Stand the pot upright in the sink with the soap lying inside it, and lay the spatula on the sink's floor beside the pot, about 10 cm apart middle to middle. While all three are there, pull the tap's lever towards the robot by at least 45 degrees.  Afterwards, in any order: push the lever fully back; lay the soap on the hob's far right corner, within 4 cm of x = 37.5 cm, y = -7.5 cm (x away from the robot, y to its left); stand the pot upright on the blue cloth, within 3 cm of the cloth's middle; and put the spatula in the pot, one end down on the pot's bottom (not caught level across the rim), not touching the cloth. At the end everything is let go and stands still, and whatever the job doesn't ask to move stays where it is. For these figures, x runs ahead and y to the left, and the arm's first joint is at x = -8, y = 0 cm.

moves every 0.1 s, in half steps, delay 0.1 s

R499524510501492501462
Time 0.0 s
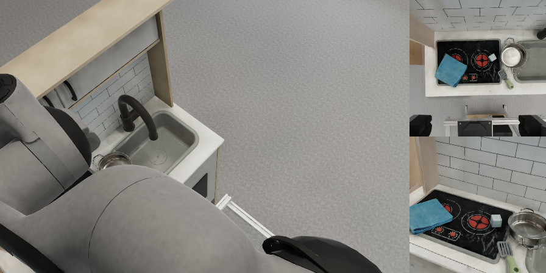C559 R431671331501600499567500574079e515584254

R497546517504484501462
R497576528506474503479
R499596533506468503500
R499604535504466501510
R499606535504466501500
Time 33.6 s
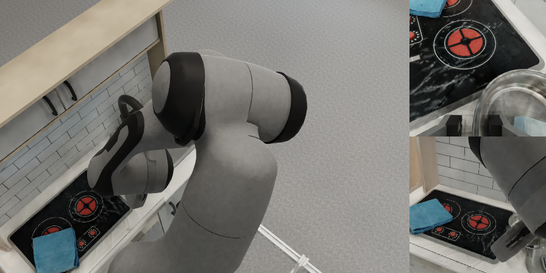C559 R441743362461591488458494591023e509604332

R503498500
R503498500
hold
hold
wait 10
R500498497500500500477
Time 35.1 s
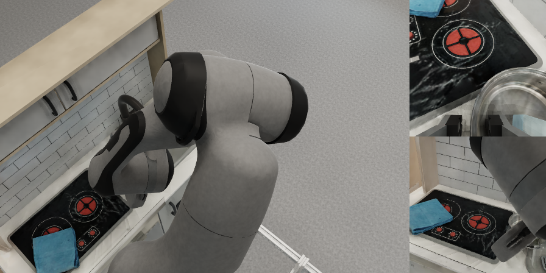C559 R441743363461591488459495591023e510605333

R500498497500500500477
R501498499500500500490
R501498499499500499494
R501498499499500499494
R501498499499500499494
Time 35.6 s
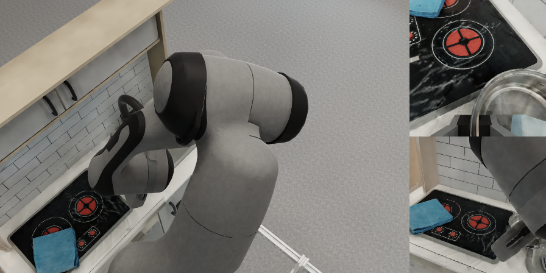C559 R441743362461591488459494591007e510605332

hold
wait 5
R503490500
R503478500500502500494
R511470500504510501494
R520468497506520503494
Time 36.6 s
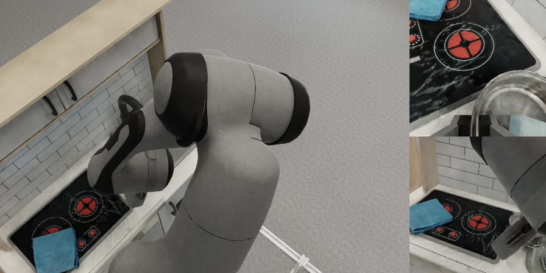C559 R441741362461591488460495591006e511603331

R534474494508532503495
R542480494513542504495
R548488494514548503495
R549494496514552503495
R549496501513552501495
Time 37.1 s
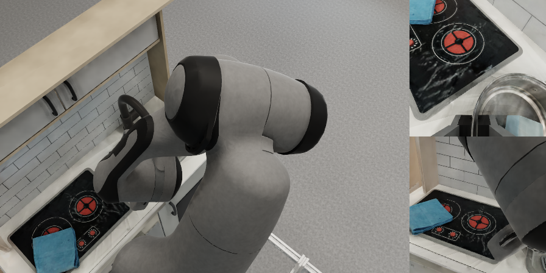C559 R448737362458591500480491598005e514600326

R549500507511554500495
R554504517508554500495
R557506525508554500495
R552508541506552500495
R547510555506552500495
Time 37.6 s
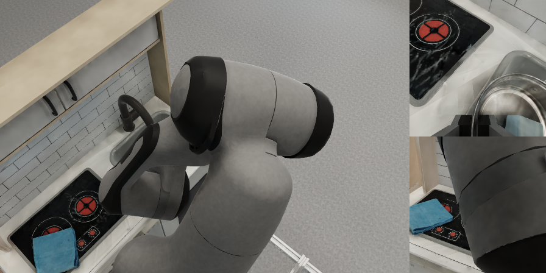C559 R458737363461590518513486598005e516601326

R538512575504548501495
R528516593504544504495
R516516583504532504495
R510526586504530507495
R507534586504528507495
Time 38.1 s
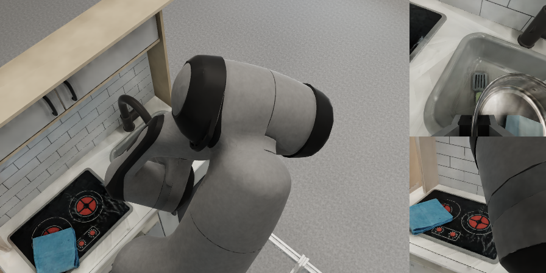C559 R465737375466590528538486591005e517602328

R506550585501528510495
R501562583500526511495
R494570568497522511495
R490576555494518511495
R489578540490512510495
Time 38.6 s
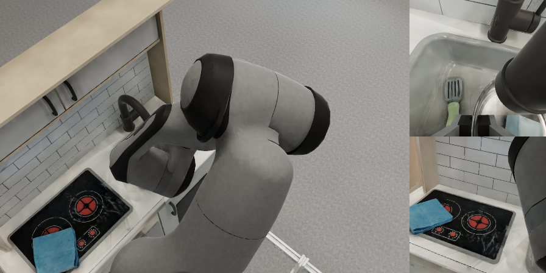C559 R466742387466588532551489585005e519610333

R487576530489508508495
R492560523492506506495
R493556518490504507495
R494550514489502508495
R496544513490502507495
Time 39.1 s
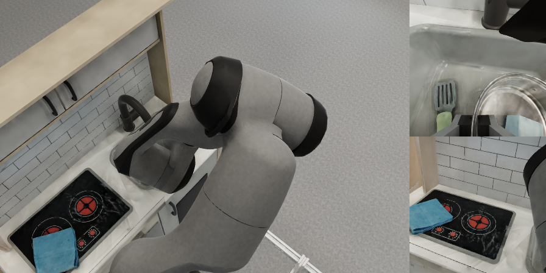C559 R464750390462588527555498584005e522618339

R499542513490502507495
R500540511490502507495
R501540510492502506495
R501540510492502506495
R500540508492502506495
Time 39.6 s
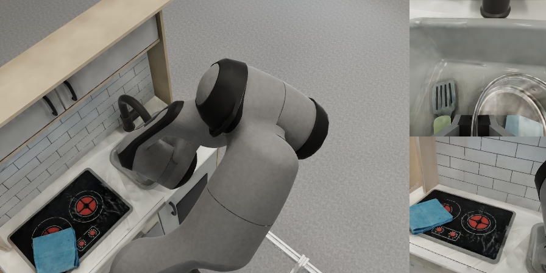C559 R464754391458588521555506583005e523621340

R499540507492502506495
R500538506494502506495
R501536504
R503534503
R501534501
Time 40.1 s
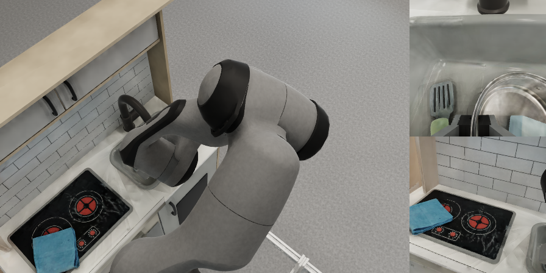C559 R463755391457588519555509583006e524622340

R501532501
R500532503
R500532503
R501530501
R501528501
R503526503
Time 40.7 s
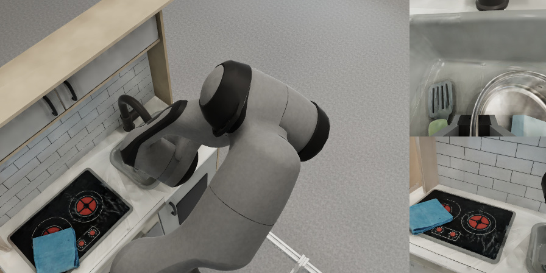C559 R463756391456588519556510582006e524623340

R503524503
R503524503
R503524503500498500516
R503524503500498500516
R503524503500498500516
R500518503
